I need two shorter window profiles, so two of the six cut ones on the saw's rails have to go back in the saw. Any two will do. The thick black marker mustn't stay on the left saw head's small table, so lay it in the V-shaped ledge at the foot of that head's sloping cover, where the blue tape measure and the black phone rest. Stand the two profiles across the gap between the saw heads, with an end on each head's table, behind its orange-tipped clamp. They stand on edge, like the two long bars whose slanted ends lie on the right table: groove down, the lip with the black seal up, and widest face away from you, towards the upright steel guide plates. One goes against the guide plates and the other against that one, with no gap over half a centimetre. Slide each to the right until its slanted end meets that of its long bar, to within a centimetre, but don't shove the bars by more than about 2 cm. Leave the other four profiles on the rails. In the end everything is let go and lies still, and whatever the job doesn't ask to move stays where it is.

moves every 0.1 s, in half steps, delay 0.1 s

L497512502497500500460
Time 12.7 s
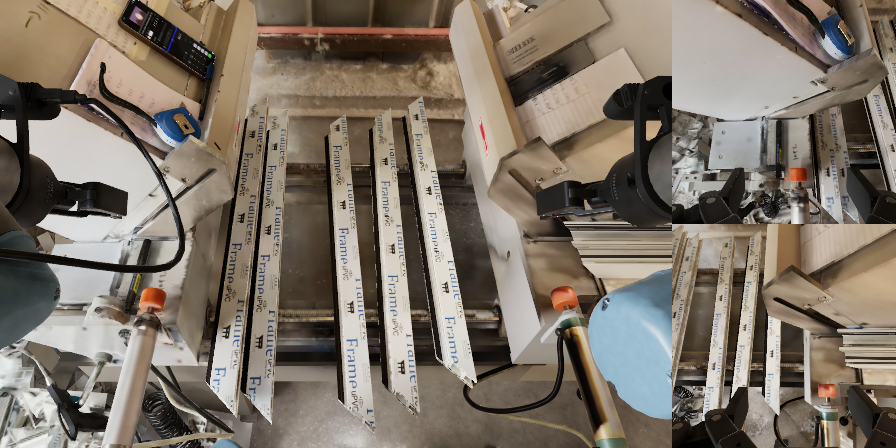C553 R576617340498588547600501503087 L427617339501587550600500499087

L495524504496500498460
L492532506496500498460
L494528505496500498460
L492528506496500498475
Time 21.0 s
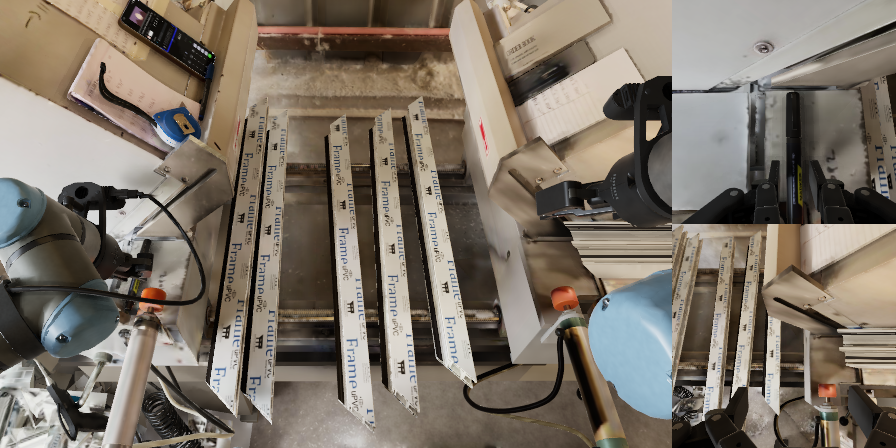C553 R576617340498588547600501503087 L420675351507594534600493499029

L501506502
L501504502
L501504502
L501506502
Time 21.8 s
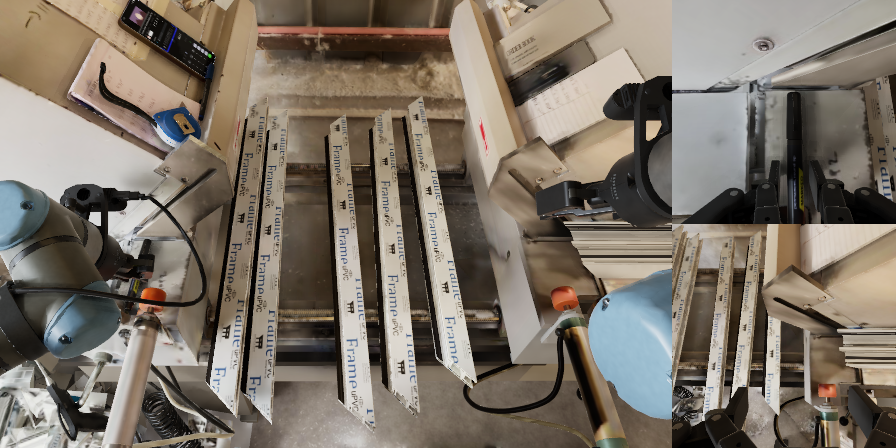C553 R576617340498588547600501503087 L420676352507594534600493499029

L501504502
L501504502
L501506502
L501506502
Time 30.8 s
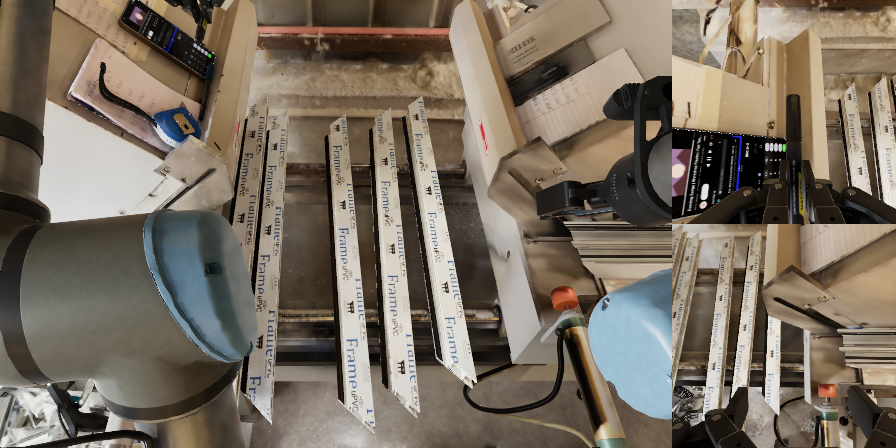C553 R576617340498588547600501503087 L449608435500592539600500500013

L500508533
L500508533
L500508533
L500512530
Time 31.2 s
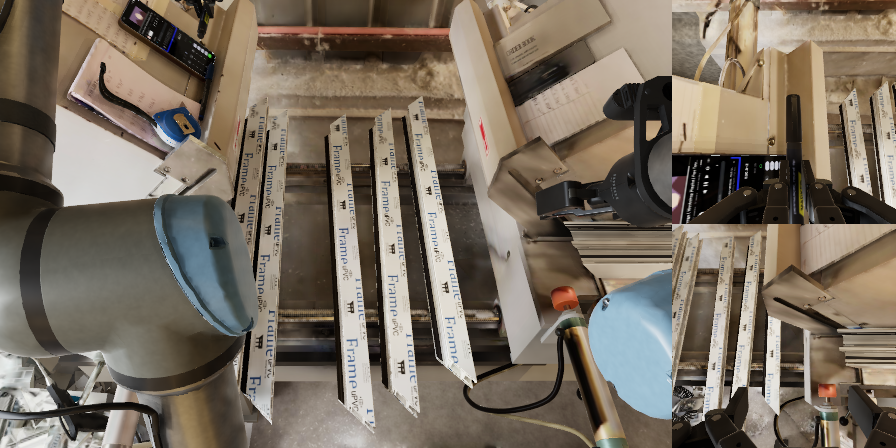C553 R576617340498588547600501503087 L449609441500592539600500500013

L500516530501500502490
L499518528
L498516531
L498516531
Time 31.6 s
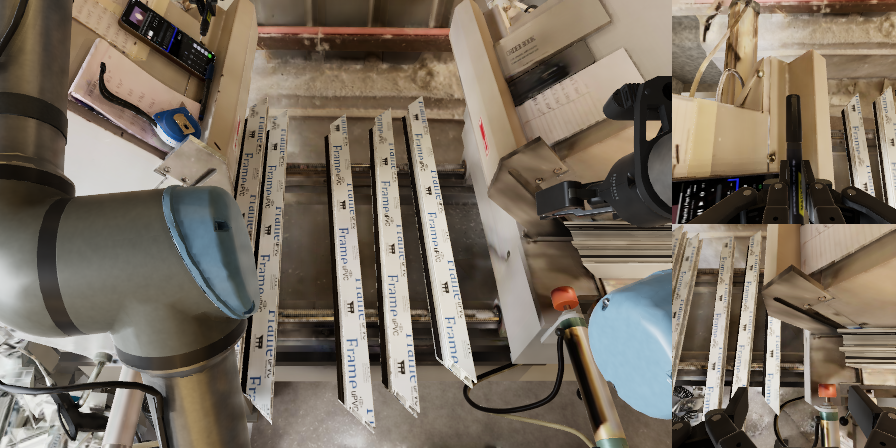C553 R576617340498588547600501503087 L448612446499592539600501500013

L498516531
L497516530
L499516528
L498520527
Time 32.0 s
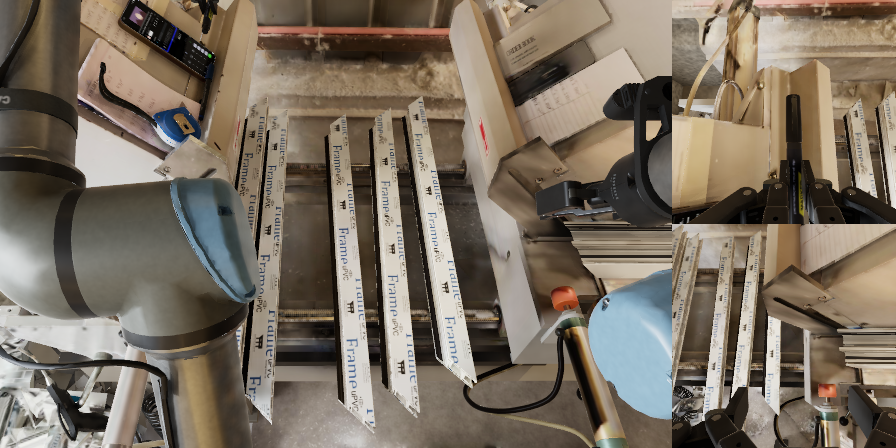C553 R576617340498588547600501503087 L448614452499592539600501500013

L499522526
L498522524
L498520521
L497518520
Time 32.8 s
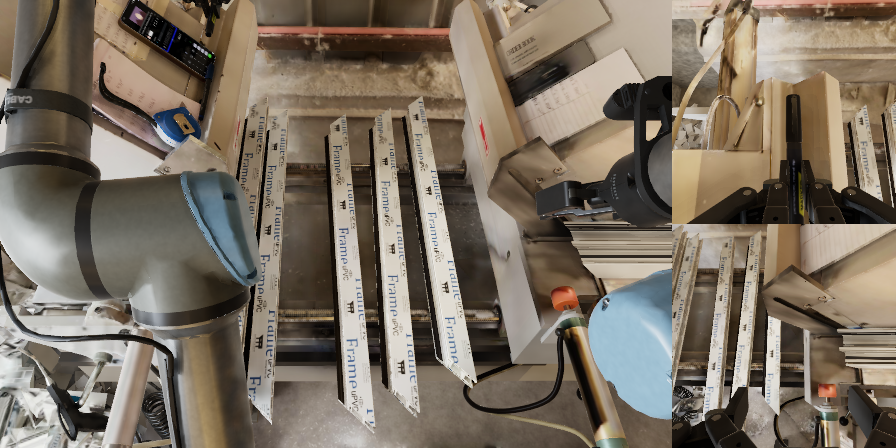C553 R576617340498588547600501503087 L447620459499592539600501500013

L500514510
L499512508
L500512507
L501512504
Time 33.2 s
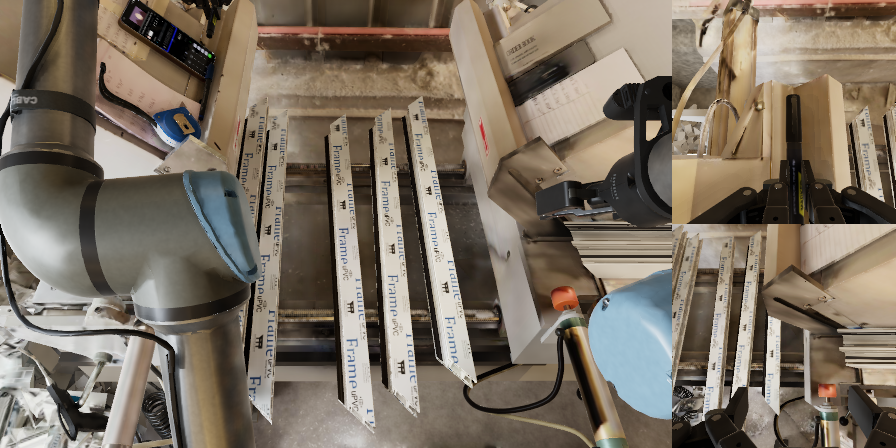C553 R576617340498588547600501503087 L447622460499592539600501500013

L501514504
L501514502
L501508502
L501508502
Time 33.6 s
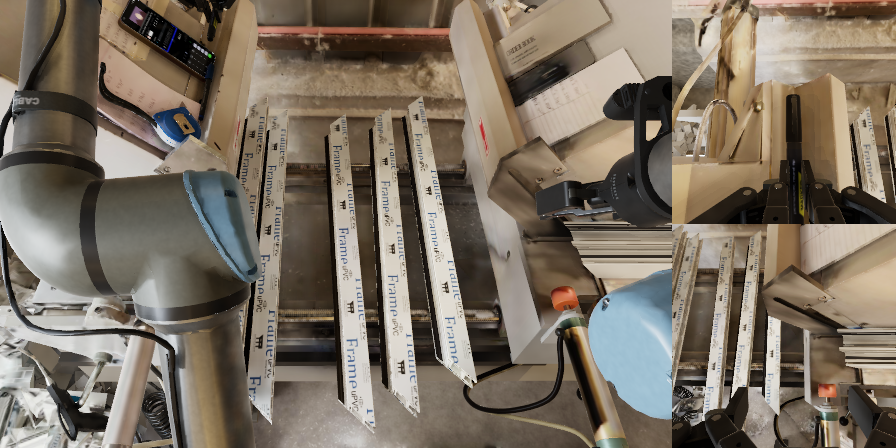C553 R576617340498588547600501503087 L447625461499592539600500500013

L501502502
L501502502
L501504502
L501502502
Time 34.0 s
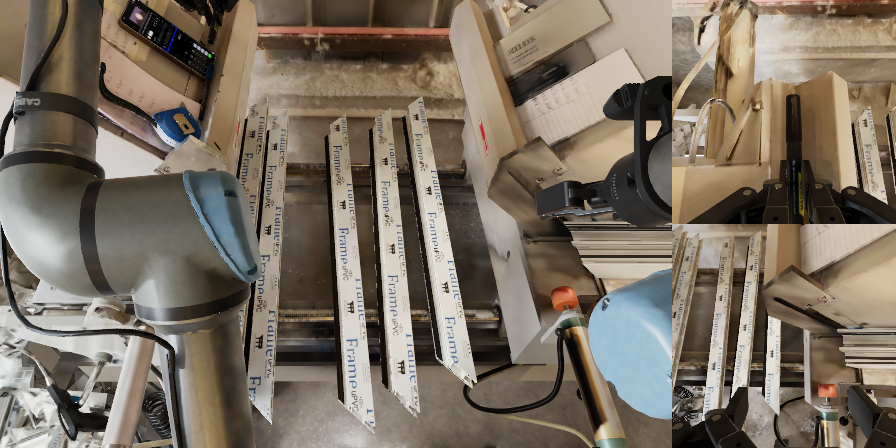C553 R576617340498588547600501503087 L447625461499592539600500500013

L501504502
L501504502
L501504502
L501506502
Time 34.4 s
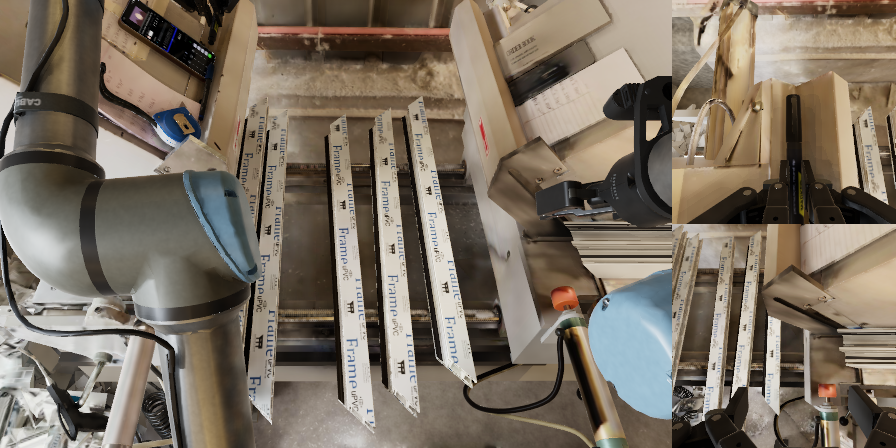C553 R576617340498588547600501503087 L447626461499592539600500500013

L501506502
L501506502
hold
hold
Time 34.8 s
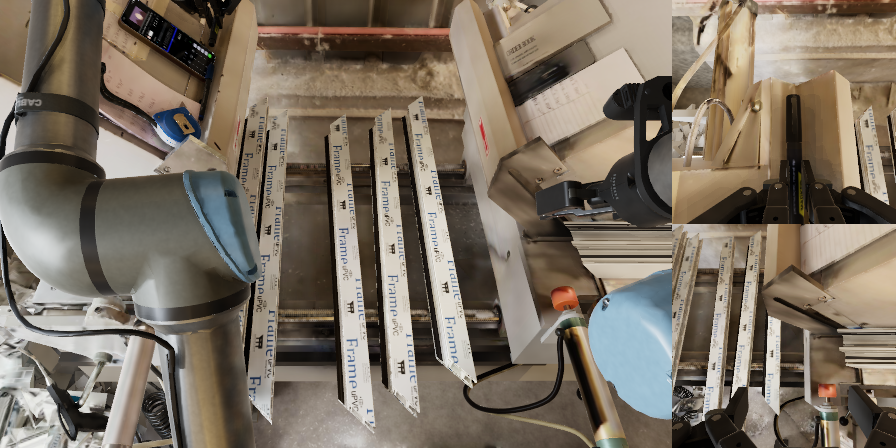C553 R576617340498588547600501503087 L447627462499592539600501500013

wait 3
L502500499500500500514
L500500500500500500510
L500500500500500500510
hold
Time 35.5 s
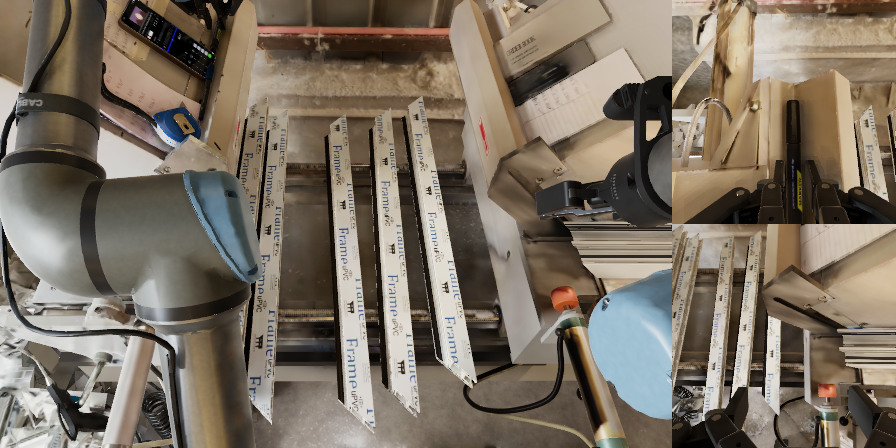C553 R576617340498588547600501503087 L447627462499592539600501500024

hold
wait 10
L504474495
L507450490
L539430478499500498500
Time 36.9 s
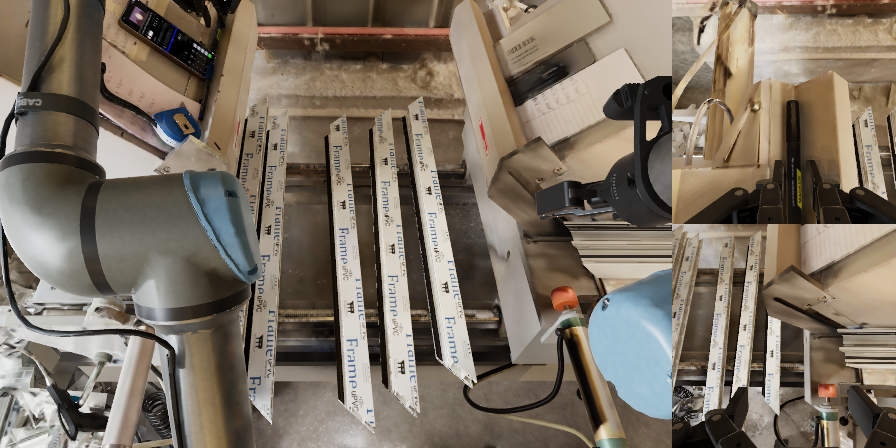C553 R576617340498588547600501503087 L447622461499592539600501500023

L567434472496500498500
L568458477
L548484487496500498500
L531508492
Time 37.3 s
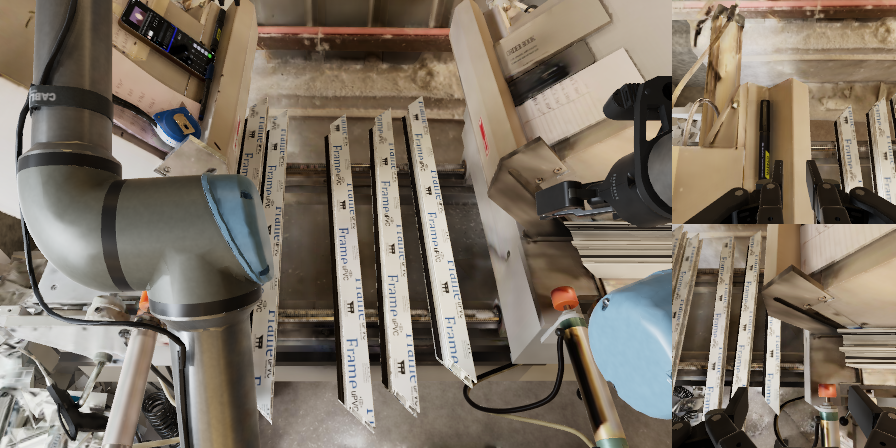C553 R576617340498588547600501503087 L457614457500593537600499500023

L534500492
L534506492497500500500
L534496492
L533500490497500500500
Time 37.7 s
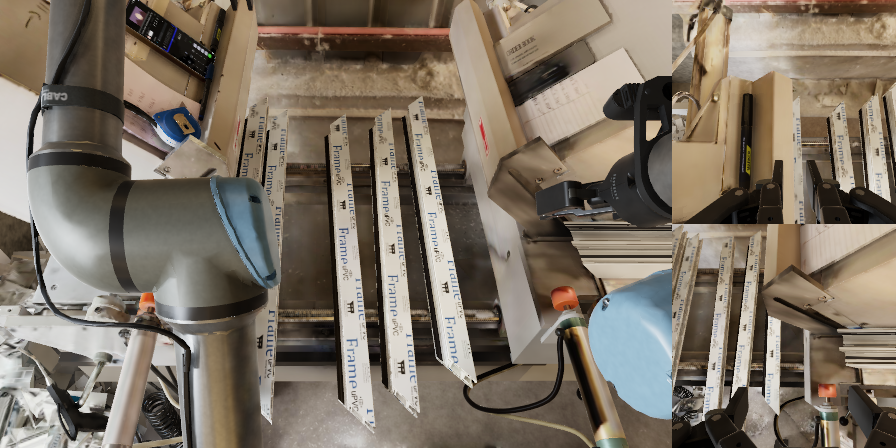C553 R576617340498588547600501503087 L463614455501593536600499500023

L530506493
L528506491497500500540
L528512494497500500540
L530518493496500498540
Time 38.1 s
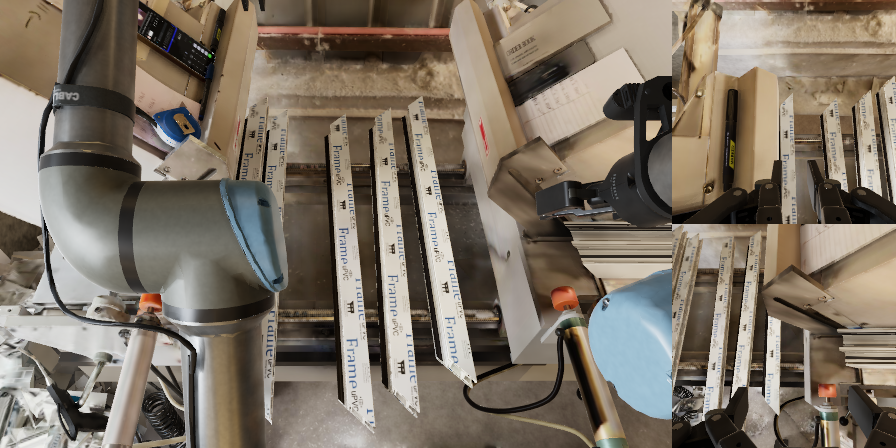C553 R576617340498588547600501503087 L469615454502594535600498500038

L528514491497500500527
L530512490497500500514
L530510490
L531508492499500498500
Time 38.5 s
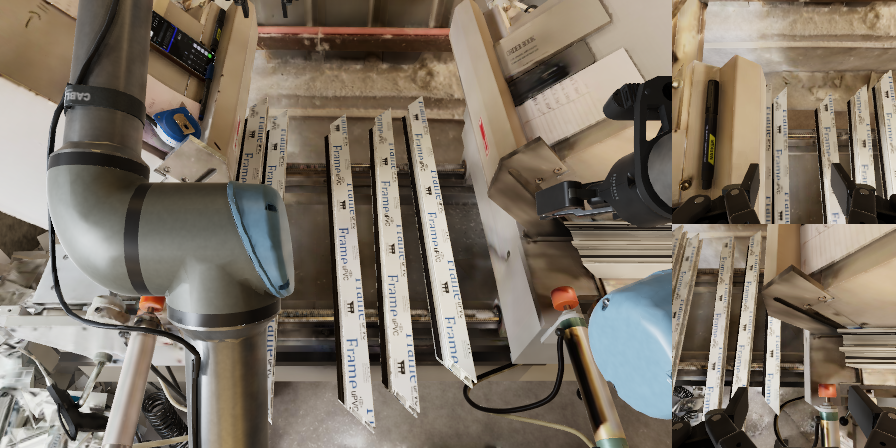C553 R576617340498588547600501503087 L474618452502594533600498500065

L528510491
L526510491498500497500
L523518490
L524518492497500500500
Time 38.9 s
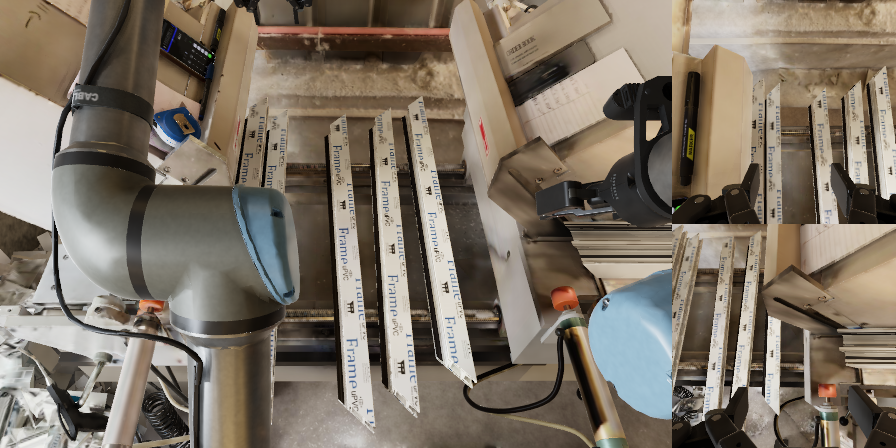C553 R576617340498588547600501503087 L478620451503595532600496500065

L526522491
L524518492497500500500
L523524490
L524518492
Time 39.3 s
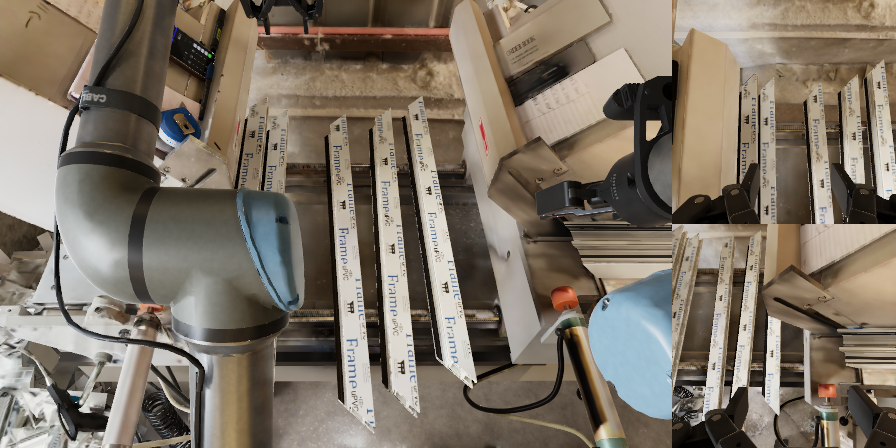C553 R576617340498588547600501503087 L482624449504595530600496500065

L524524492497500500500
L521518492
L521520492496500498500
L521526492
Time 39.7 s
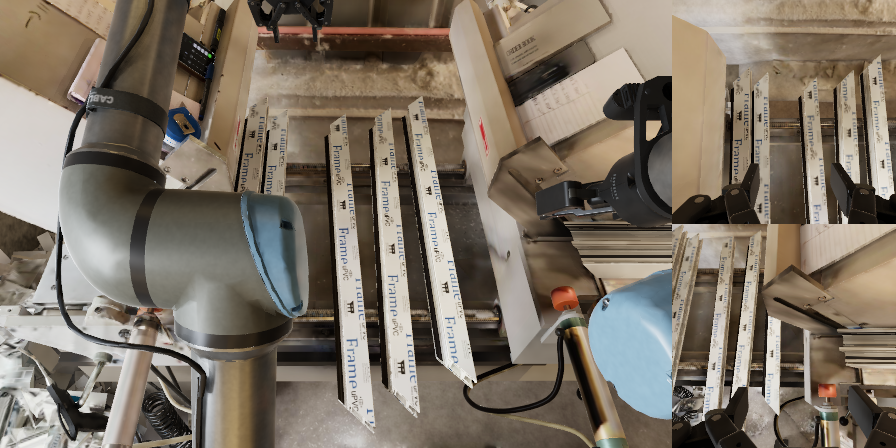C553 R576617340498588547600501503087 L486628448504596528600496500065

L524520492
L524526492497500500500
L523520490
L523522490497500500500
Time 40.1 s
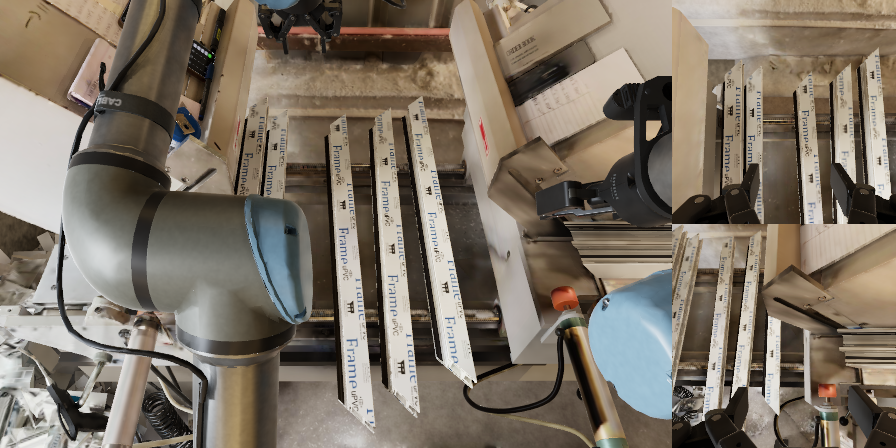C553 R576617340498588547600501503087 L491632446505596527600495500065

L521524492
L521518492499500498500
L521522492
L523522490498500497500
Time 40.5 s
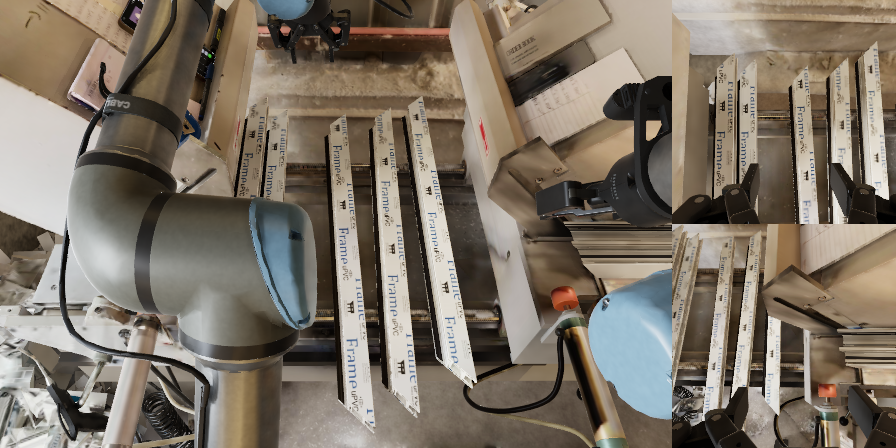C553 R576617340498588547600501503087 L494636445505597526600494500065

L524520492
L524520492496500498500
L524526492
L521524492
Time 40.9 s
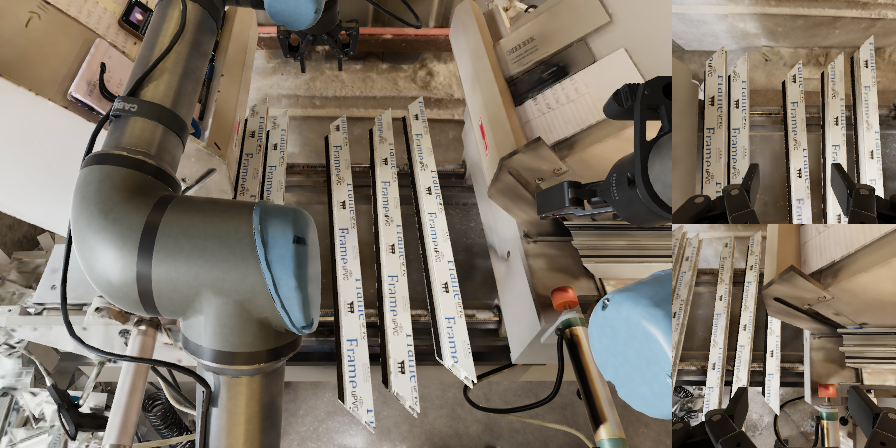C553 R576617340498588547600501503087 L498640443506597524600493500065

L520526493497500500500
L521520492
L522520493497500500500
L524528492
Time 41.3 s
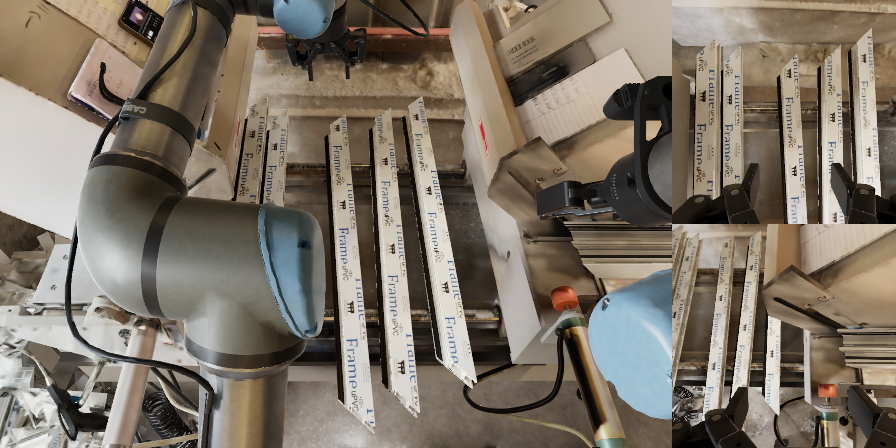C553 R576617340498588547600501503087 L502644442507597522600493500065

L524522492497500500500
L523528490
L523526490496500498500
L523530490
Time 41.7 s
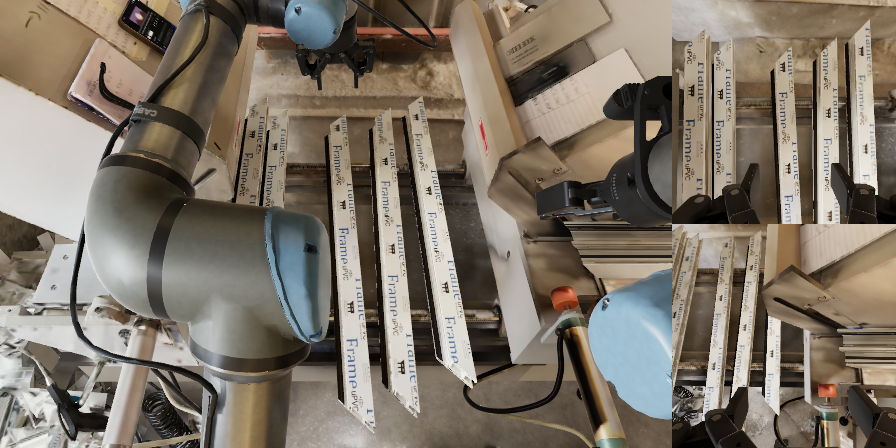C553 R576617340498588547600501503087 L506648440507598521600493500065

L522522493
L522526493497500500500
L521524494
L521528492496500498500
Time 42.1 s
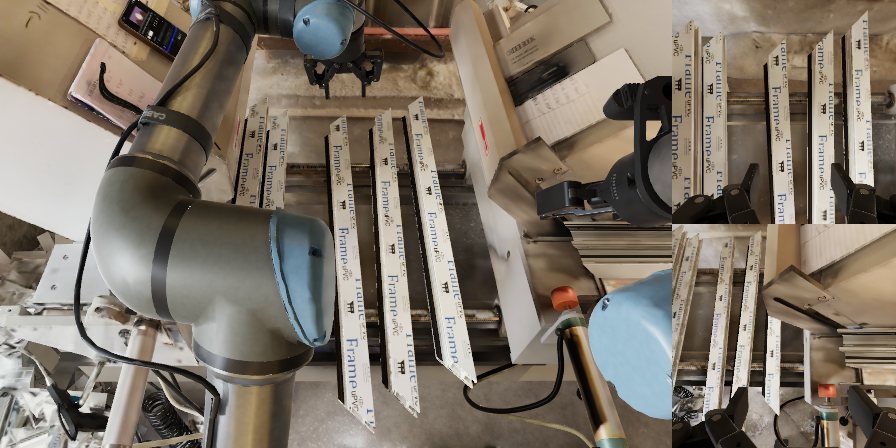C553 R576617340498588547600501503087 L510652439508598519600492500065

L523528490
L524526492
L524528492497500500500
L524528492
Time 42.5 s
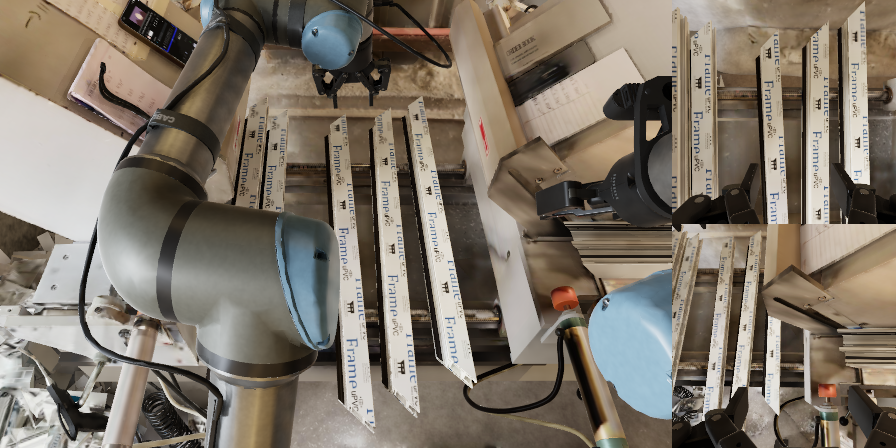C553 R576617340498588547600501503087 L514656437509598518600491500065

L521528492496500498500
L521528492
L521526492496500498500
L523530490
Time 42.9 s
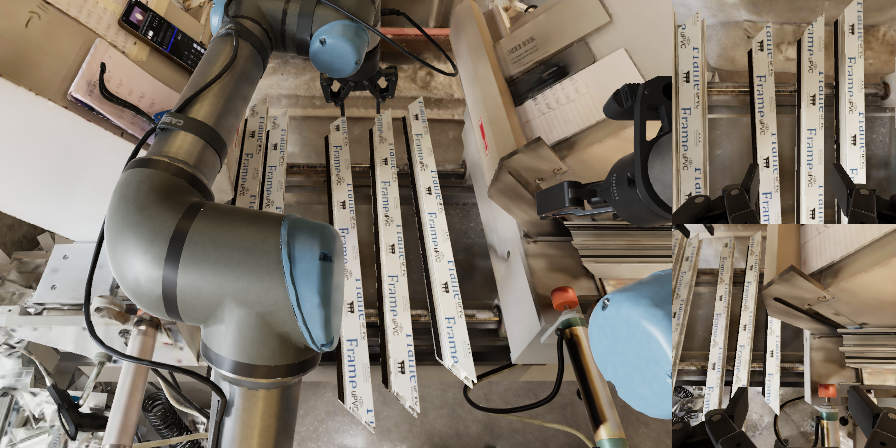C553 R576617340498588547600501503087 L517660436510598516600490500065

L524528492
L524528492497500500500
L524528492
L523530490496500498500
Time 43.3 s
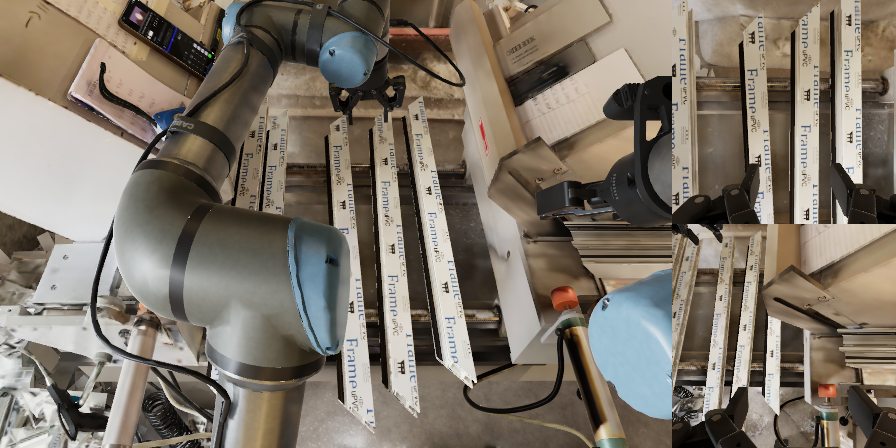C553 R576617340498588547600501503087 L522664434510598515599490500065

L521526492
L520526493496500498500
L522526493
L524528492
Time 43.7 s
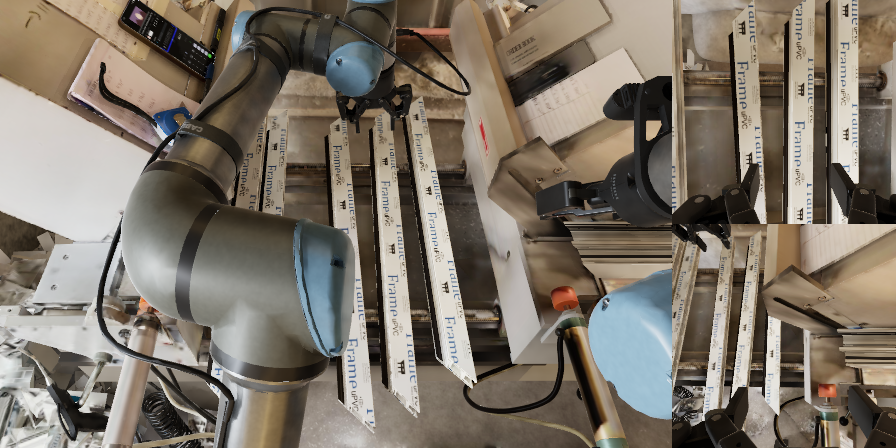C553 R576617340498588547600501503087 L525668433511599513599489500065

L524528492497502500500
L523530490
L523530490494500499500
L523526490
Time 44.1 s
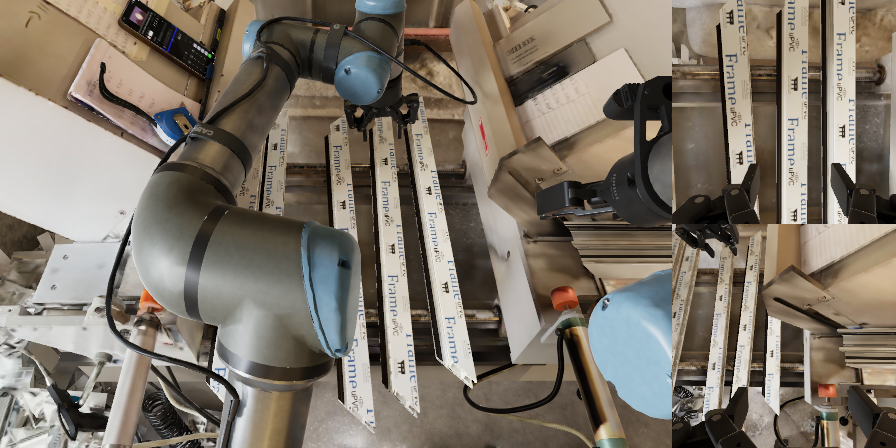C553 R576617340498588547600501503087 L529672431512599512599488500065

L521526492
L521524492499500498500
L521528492
L523530490496500498500
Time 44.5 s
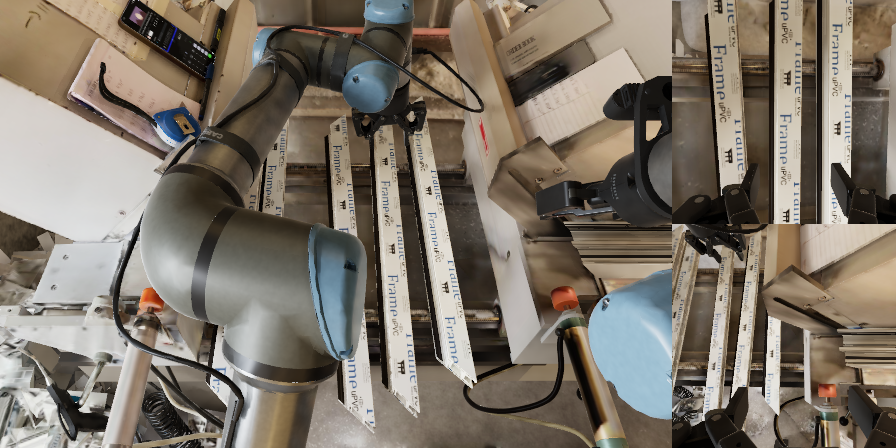C553 R576617340498588547600501503087 L533676430513599510599487501065

L523530490
L524530492
L524528492497500500500
L523530490
